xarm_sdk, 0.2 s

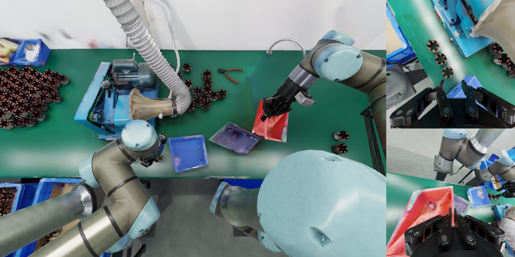R 392 -291 204, -41 36 -83, 7 93 37, 6. L 265 157 123, 4 6 -100, 87 -49 0, 50. Camera 150 6 788, 32 0 -95, 0 -100 0
right.set_servo_cartesian([392.2, -290.8, 204.0, 156.0, -24.1, -174.0])
right.set_gripper_position(62)
left.set_servo_cartesian([264.7, 157.1, 122.8, 179.8, -4.0, 60.7])
left.set_gripper_position(486)

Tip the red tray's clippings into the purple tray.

right.set_servo_cartesian([373.0, -171.3, 237.1, 147.2, -7.6, -164.5])
right.set_gripper_position(0)
left.set_servo_cartesian([264.5, 157.0, 122.6, 179.8, -3.9, 60.6])
left.set_gripper_position(490)
